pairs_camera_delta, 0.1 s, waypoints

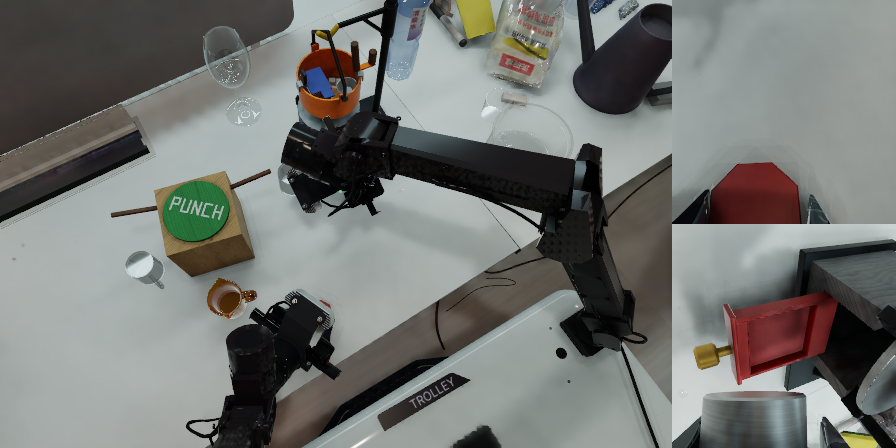R 31 -102 749, 6 -18 98, -44 -89 -13, 46. L -32 158 741, 47 -40 79, 82 54 -21, 45. Camera 771, 1 -37 -93

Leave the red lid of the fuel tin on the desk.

R: position x=+0 y=-25 z=+32 rotation rx=+10.0 ry=+20.4 rz=-34.8 grip=-13 | L: position x=+0 y=+0 z=+0 rotation rx=-0.3 ry=+0.0 rz=+0.0 grip=-12
